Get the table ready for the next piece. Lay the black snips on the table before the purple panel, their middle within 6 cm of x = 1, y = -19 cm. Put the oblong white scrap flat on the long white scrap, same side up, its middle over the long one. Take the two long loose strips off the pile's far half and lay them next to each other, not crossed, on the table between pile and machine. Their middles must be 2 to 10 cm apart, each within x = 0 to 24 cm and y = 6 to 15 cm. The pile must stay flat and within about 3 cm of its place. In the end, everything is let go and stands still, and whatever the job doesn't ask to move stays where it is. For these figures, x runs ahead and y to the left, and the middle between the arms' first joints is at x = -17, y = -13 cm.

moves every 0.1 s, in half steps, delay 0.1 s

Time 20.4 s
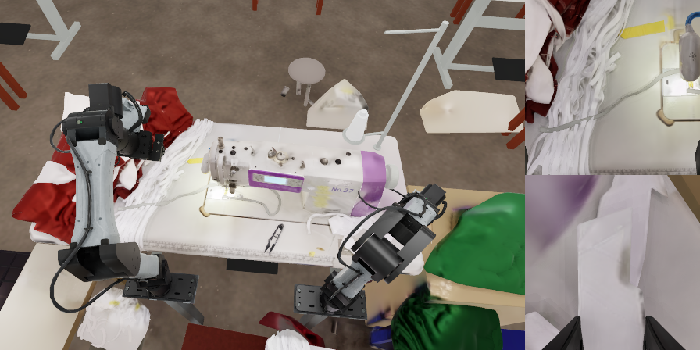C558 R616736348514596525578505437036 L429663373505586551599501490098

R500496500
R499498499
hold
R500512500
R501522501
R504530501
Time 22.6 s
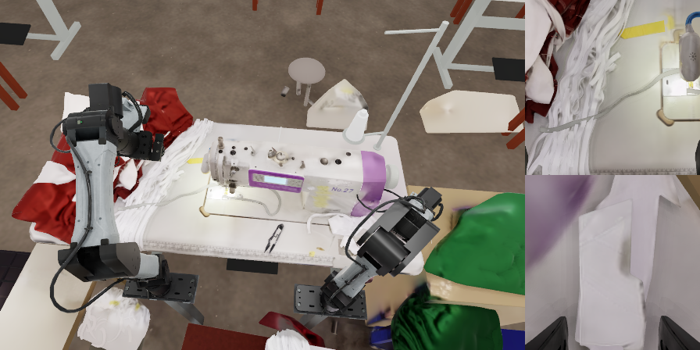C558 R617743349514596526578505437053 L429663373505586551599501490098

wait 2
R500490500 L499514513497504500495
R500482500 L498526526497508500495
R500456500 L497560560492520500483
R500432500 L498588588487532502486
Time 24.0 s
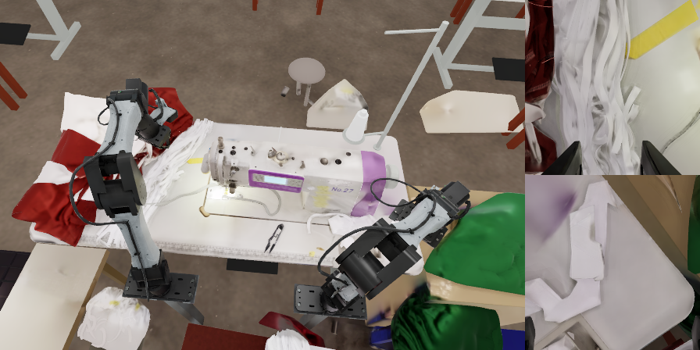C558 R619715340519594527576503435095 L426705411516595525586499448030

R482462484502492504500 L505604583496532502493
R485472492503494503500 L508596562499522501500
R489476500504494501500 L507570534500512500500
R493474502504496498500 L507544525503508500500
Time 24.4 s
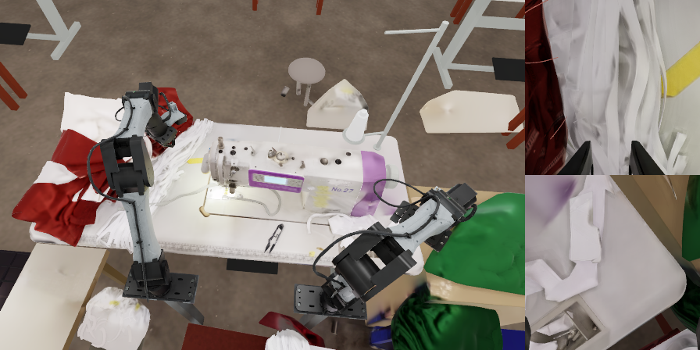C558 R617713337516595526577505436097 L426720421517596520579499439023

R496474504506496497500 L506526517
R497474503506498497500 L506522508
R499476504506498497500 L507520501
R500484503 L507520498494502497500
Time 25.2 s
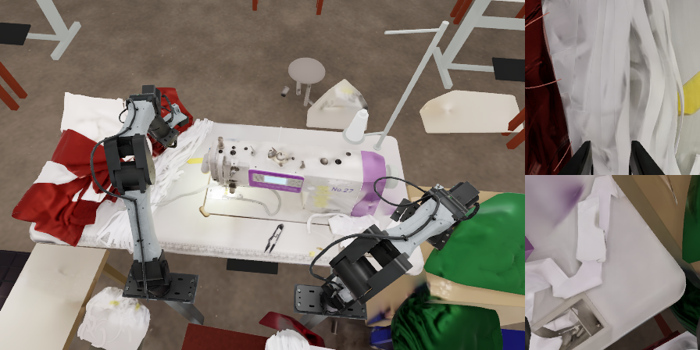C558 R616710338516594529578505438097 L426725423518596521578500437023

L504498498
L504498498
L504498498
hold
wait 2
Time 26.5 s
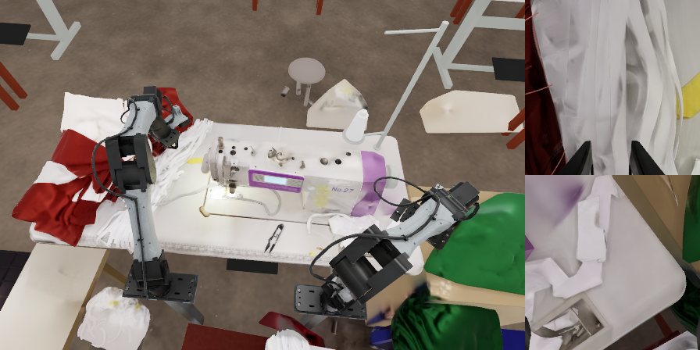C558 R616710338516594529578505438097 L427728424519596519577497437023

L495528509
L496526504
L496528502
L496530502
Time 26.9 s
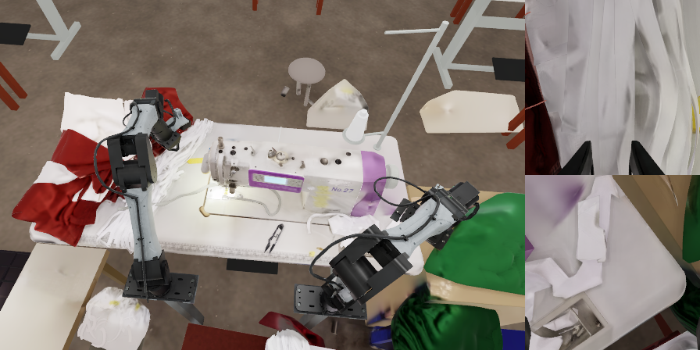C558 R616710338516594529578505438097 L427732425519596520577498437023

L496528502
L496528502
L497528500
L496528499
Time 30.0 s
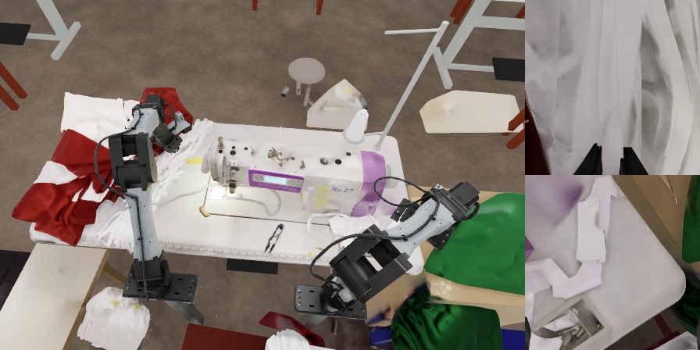C558 R616710338517594529578505438097 L427734423519596519577497436011

L541394423504468501490
L554406417506458503490
L560434414507448504490
L557452422509442505490
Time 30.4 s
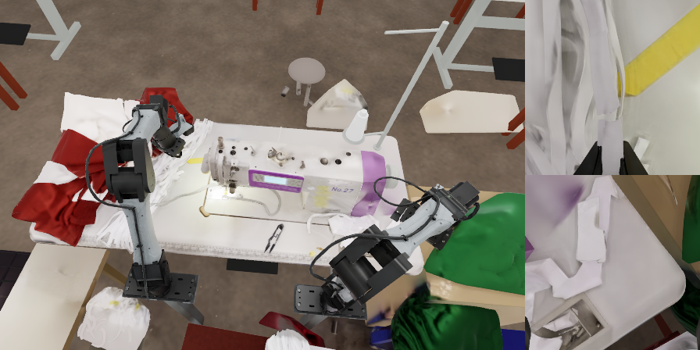C558 R616710338517594529578505438097 L435724410518597519583495445011

L550462416510438507490
L546460412512438505490
L535460399514442505490
L525460393516448504490
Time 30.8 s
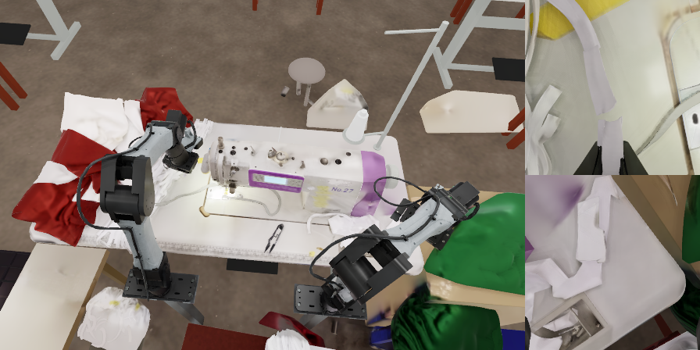C558 R617710338517594529578505438097 L446723393511597519594496465011

L512468386516456504490
L505476385514462505490
L499500391513470504490
L497522397510474504490
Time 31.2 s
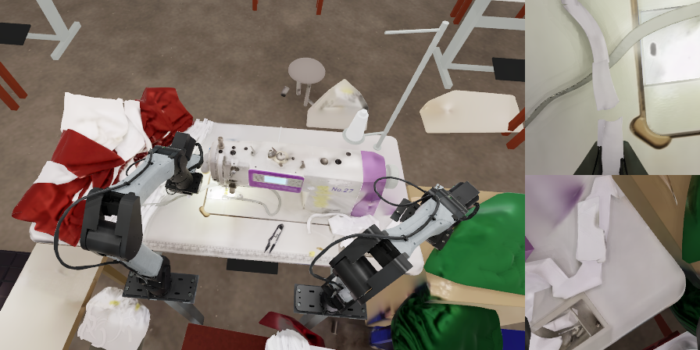C558 R616710338517594529578505438097 L451721369507597523598497481011

L492548417510478504490
L490564440510482504490
L490558469514486502490
L492546488517488502490
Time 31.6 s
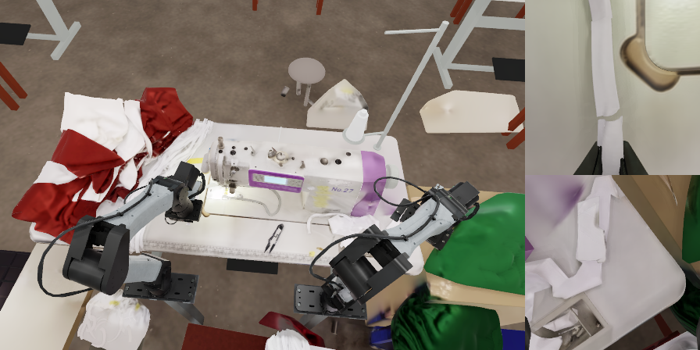C558 R616710338517594529578505438097 L450733353504598519599498486011

L496522507520490502490
L498508517521492500490
L495496523518492501490
L494492519514494502490
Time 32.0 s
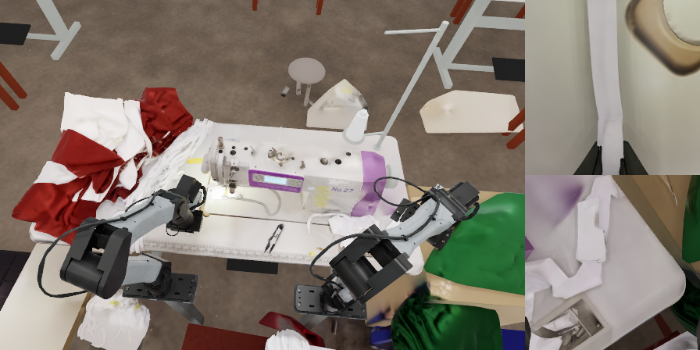C558 R616710338517594529578505438097 L451738351505597523599498488011

L494492516511494502514
L492492512510494504512
L492492512510494504510
L491492510510494504500
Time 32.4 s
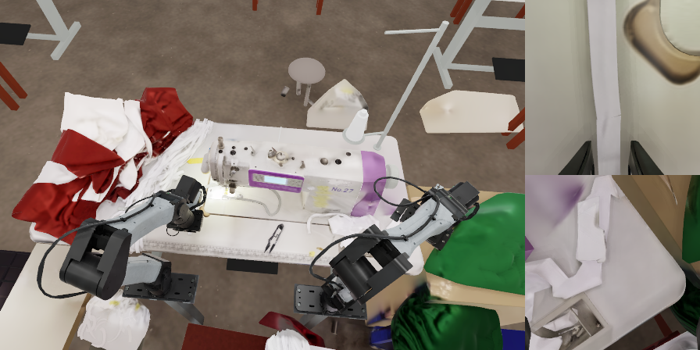C558 R616710338517594529578505438097 L451738352505597524599498488022

L493492510509496502500
L496492507506496503500
L497496506
hold
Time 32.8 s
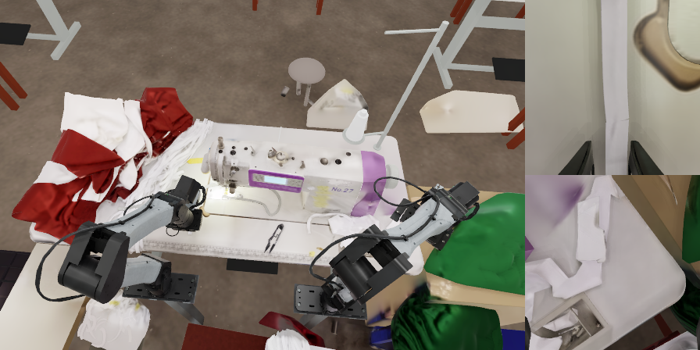C558 R616710338517594529578505438097 L450737353503596528600500490022

hold
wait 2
L501488501
L501476501
L501448501
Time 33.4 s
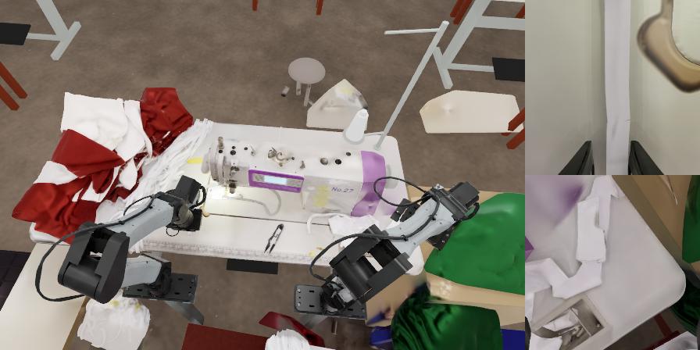C558 R616710338517594529578505438097 L449737353502596528600500491022

L501426501
L494418519497506500500
L484424529494510503500
L474444552490518505500
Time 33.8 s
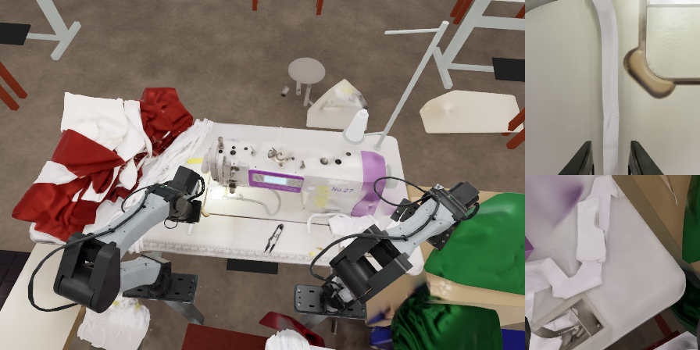C558 R616710338517594529578505438097 L450725357504594533600499490022

L470462565489524506500
L471478582490532505500
L473482592492538503500
L474482606496540502500
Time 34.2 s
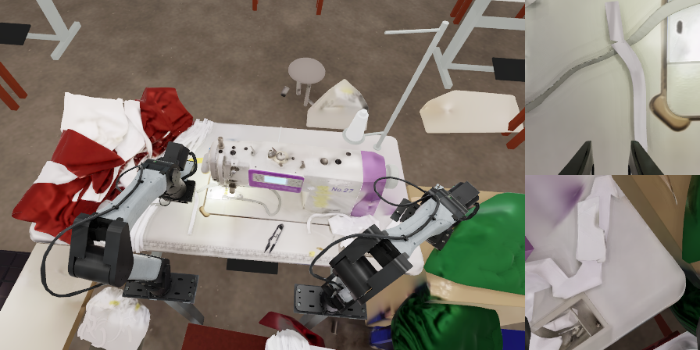C558 R616710338517594529578505438097 L444718370501595530599503485022

L475482616497542500500
L476484624497546500500
L475490629497546500500
L475496631497548500500
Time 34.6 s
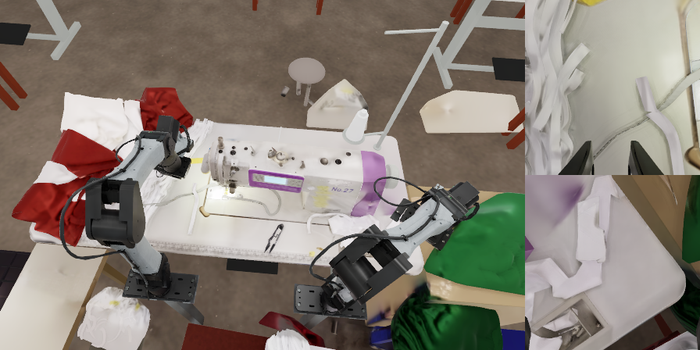C558 R616710338517594529578505438097 L439715391504595530595506469022

L476504630496550502500
L477510631496552502500
L477518631496552502500
L480524617494548500500
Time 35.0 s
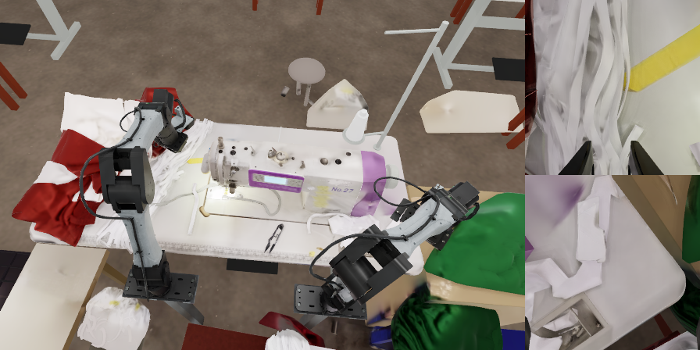C558 R616710338517594529578505438097 L434715415506595531587510451022

L482528603493544499500
L492540574490536496500
L501552552488528495500
L507556520484518494500
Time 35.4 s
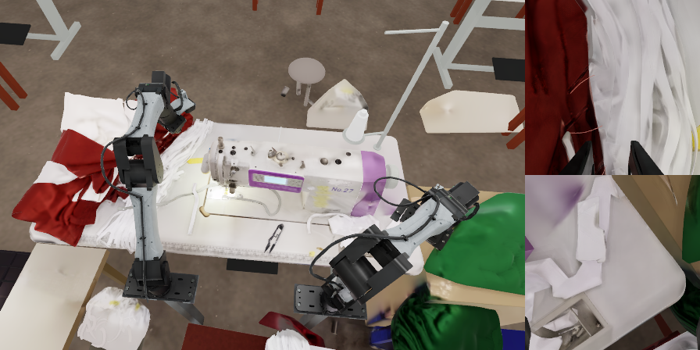C558 R616710338517594529578505438097 L430718437509594532576514436022

L509554505485512492500
L508538491487508493500
L509524490491508492500
L508516491494506492500
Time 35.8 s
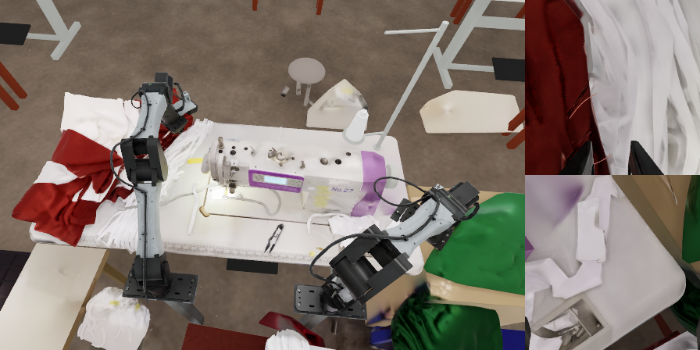C558 R616710338517594529578505438097 L430723438510596528574512433022

L508514494495506493500
L507514495495504493500
L507514495495504493500
L507514495495504493500
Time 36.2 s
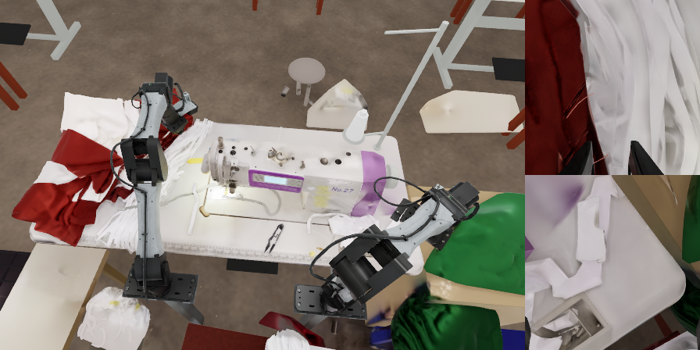C558 R616710338517594529578505438097 L431723438511596527573511433022

L504512496496502496500
L500510497
L499504499
hold
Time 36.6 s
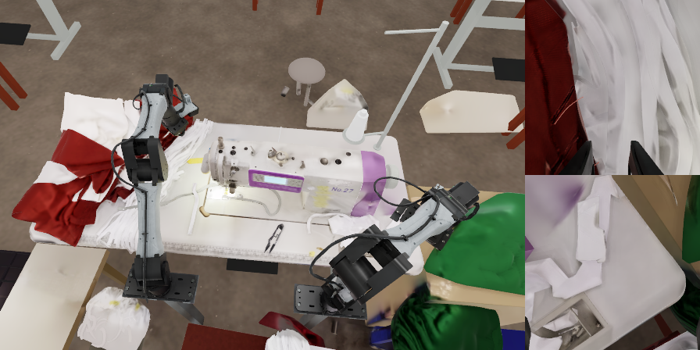C558 R616710338517594529578505438097 L432725437514596525572508431022

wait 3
L493512496
L487526493500496500500
L488536495
L492520503507498501500
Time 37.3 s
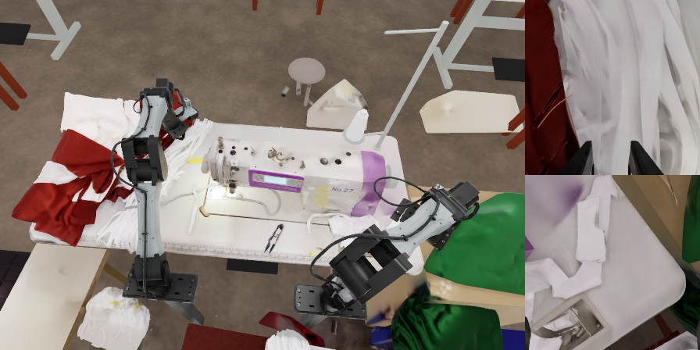C558 R616710338517594529578505438097 L431731435514597521573504432022

L496492516514498502500
L499486518516500501500
L499484518516498501500
L499490518514498502500
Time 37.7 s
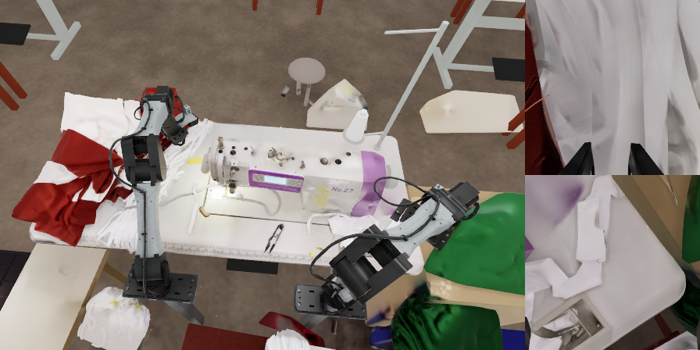C558 R616710338517594529578505438097 L430736434514597520573504432022

L498492517513498501500
L499498516511500502500
L499502516510500501500
L499508516510500501500
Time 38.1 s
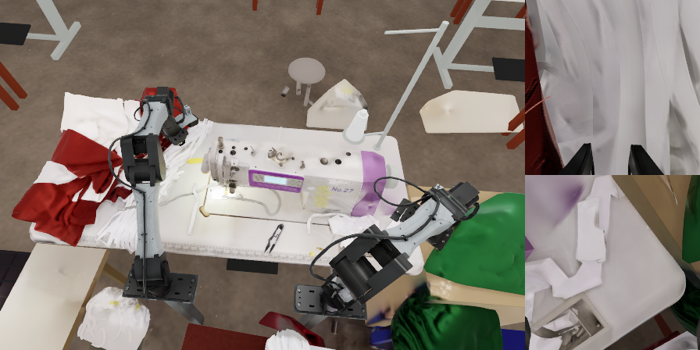C558 R616710338517594529578505438097 L430736434514597522573505432022

L499510516510500501500
L499508516509498502500
L498508514509498502500
L498508514507498501478
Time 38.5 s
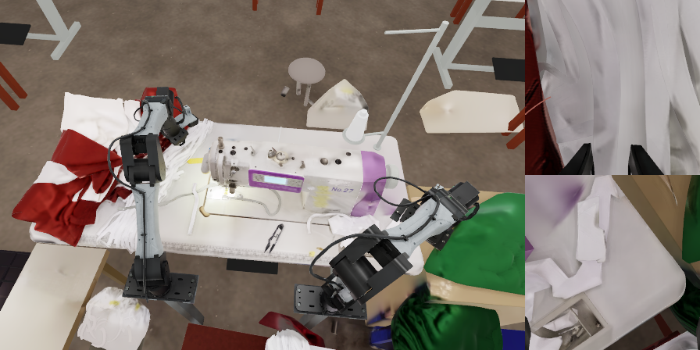C558 R616710338517594529578505438097 L430736434514596522573505432022

L498508514507500501478
L498512511506500503489
L498510509504500501489
L498508509503500503489
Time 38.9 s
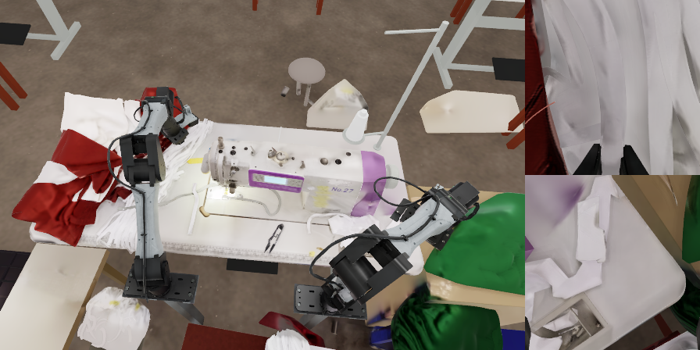C558 R616710338517594529578505438097 L430736435514596524573506432011

L498508509
L498508509
L498508509
L498508509
L498508509
L498508509
L498508509
L498508509
L498508509
L498508509
L498508509
L497508506
L497508506
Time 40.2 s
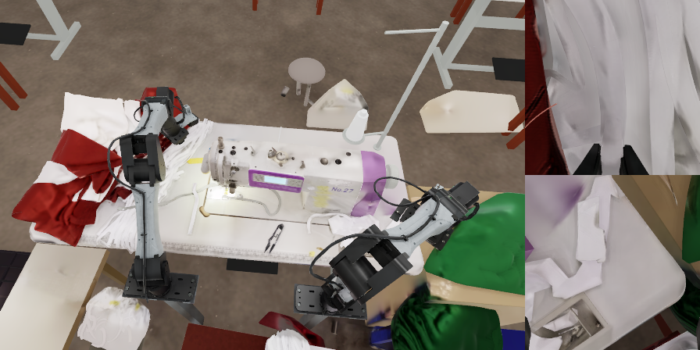C558 R616710338517594529578505438097 L430736436514596525573507432011

L497508503
L497508500
L497508497
L498508496
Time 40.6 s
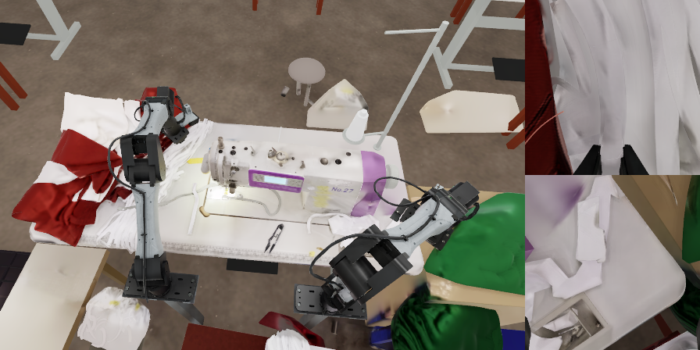C558 R616710338517594529578505438097 L430736437514595526573508432011

L498508496
L498506496
L498506496
L498506496
L498506496
L500494492
L500482489
L503456476
L507428463497498500490
L517418431496492499490
L524406400496488496490
L534406377494484495490
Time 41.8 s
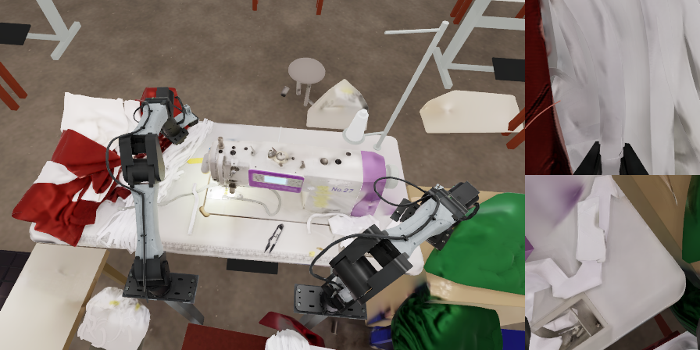C558 R616710338517594529578505438097 L430735430512596523575507434011

L539408381500480492490
L547412389505478491490
L549420387508476491490
L546428379509474490490
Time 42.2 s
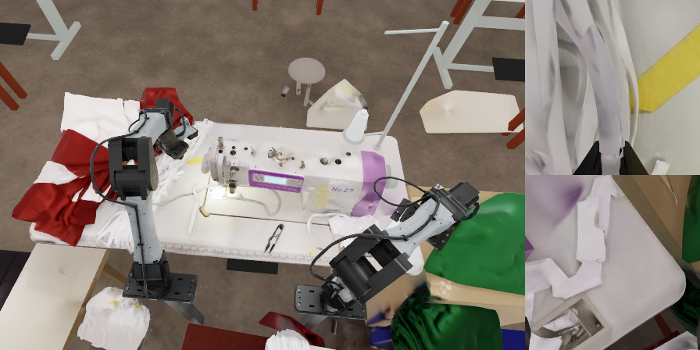C558 R616710338517594529578505438097 L435730410512597519581501441011

L541434372509474490490
L532442367508472491490
L527450364510474493490
L518470365510476493490
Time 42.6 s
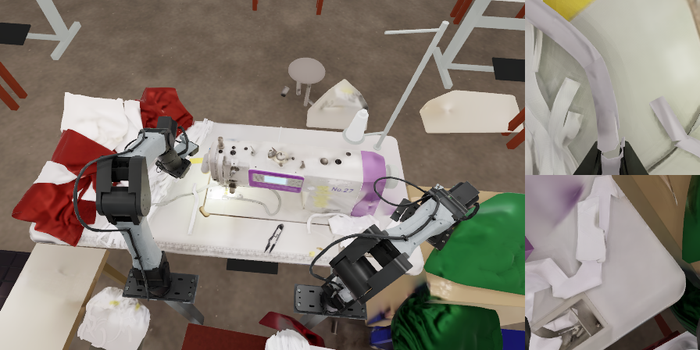C558 R616710338517594529578505438097 L439728390512597520586500450011

L512486362510478495490
L510510379508482497490
L511528396508488497490
L512532424508492497490
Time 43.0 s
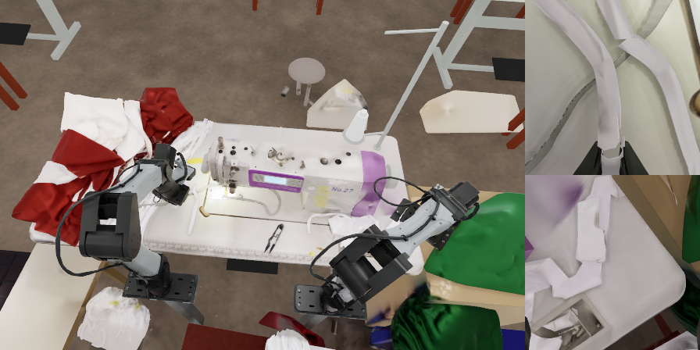C558 R616710338517594529578505438097 L440732366510597521591499458011

L510528444510496495490
L510508471513498495490
L509496487513498495490
L508490491508498497490
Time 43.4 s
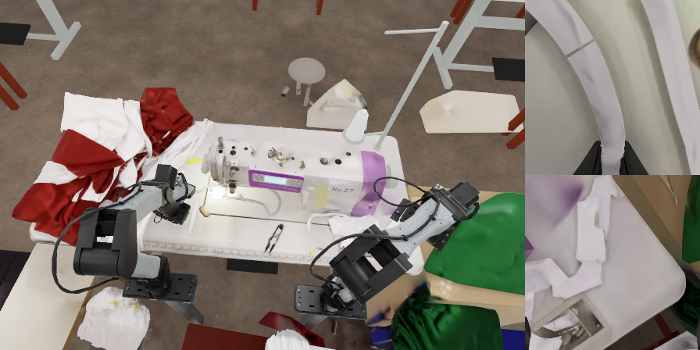C558 R616710338517594529578505438097 L441738359510597524592500460011

L508490491
L508492488503500497514
L508492488501500496512
L508492485500500497510
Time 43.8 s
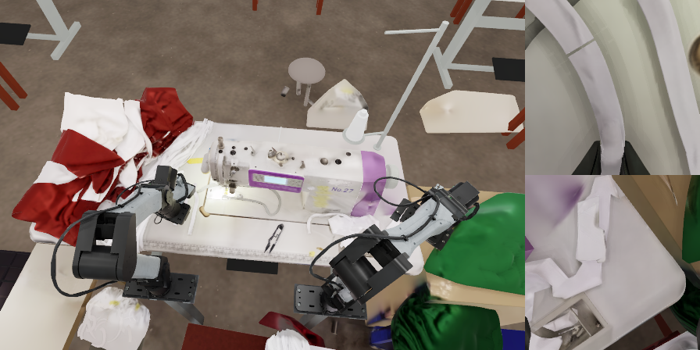C558 R616710338517594529578505438097 L440738360510596527592502460022

L509492481
L509492481
L506492484
L504492493
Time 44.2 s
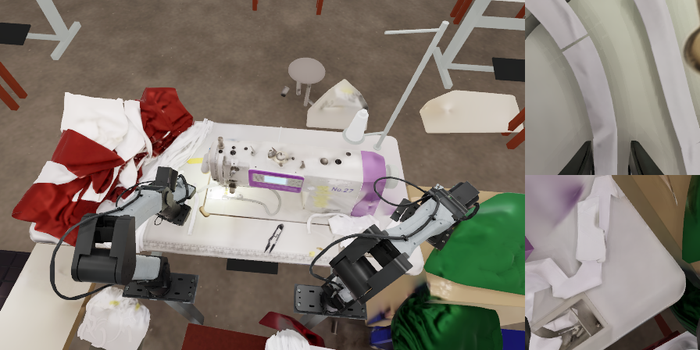C558 R616710338517594529578505438097 L441738358510596526592501460022

L504494498
L503494503
L502494507
L500496508
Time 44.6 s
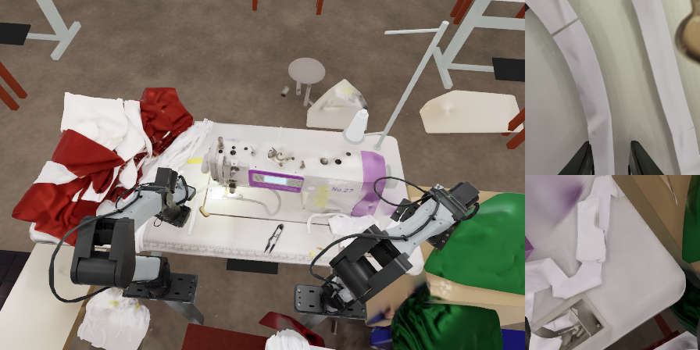C558 R616710338517594529578505438097 L441738356511596524592499460022

L500496508
L500496508
L500496508
L500496508
L499496507
L499496507
L500498506
L499498504
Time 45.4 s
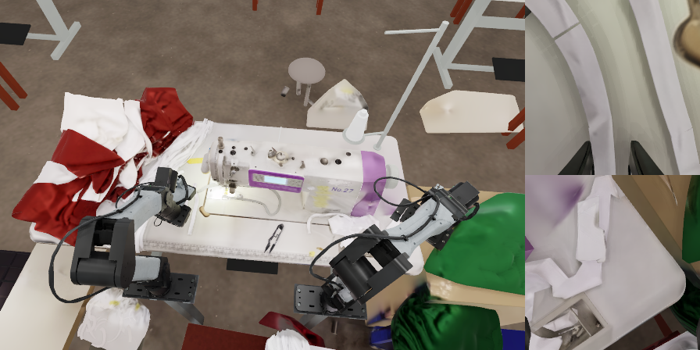C558 R616710338517594529578505438097 L442737357511596525592499460022

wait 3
L500490500
L500480500
L500456500
L498438493
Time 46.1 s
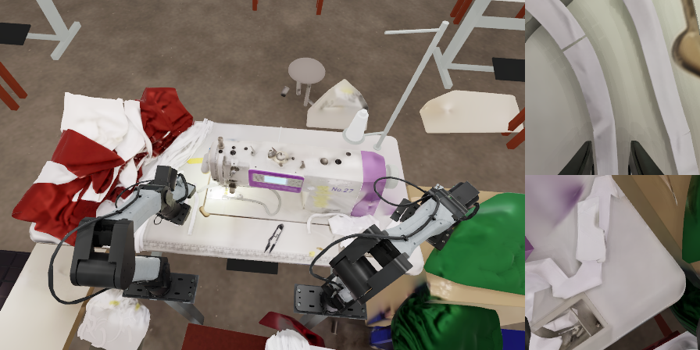C558 R616710338517594529578505438097 L442735358511596527592500460022

L489420485499500499517
L479414475496500499517
L469410466497502497537
L459410462496502496529
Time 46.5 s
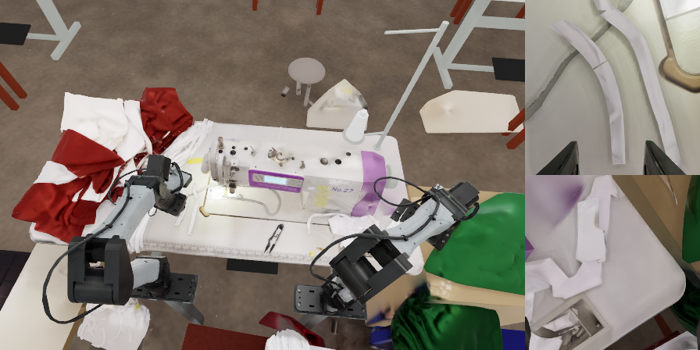C558 R616710338517594529578505438097 L439718361512593534592502462052

L461420459496504496538
L469428460494506495523
L483450463494508495520
L490466466493510493509
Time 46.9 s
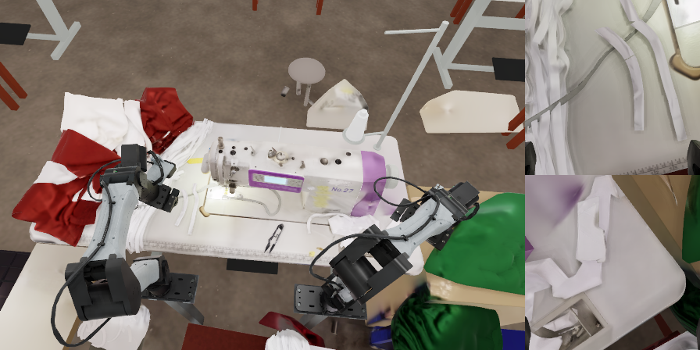C558 R616710338517594529578505438097 L432704359512591538593503463093

L499486472491508495505
L503498479493508496500
L506504484494506497500
L505506486494504497500
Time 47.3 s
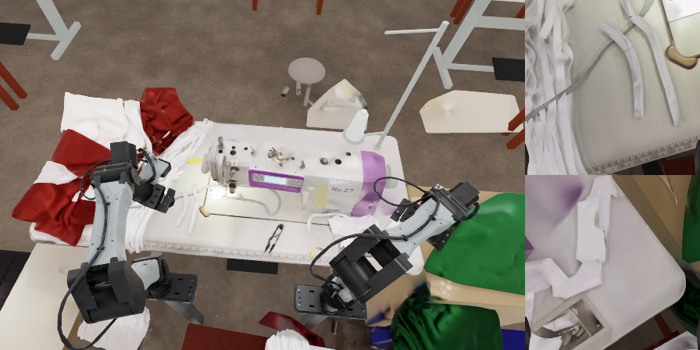C558 R616710338517594529578505438097 L431701357514592537592502461097

L504504490
L504504490
L502504491
L501502496
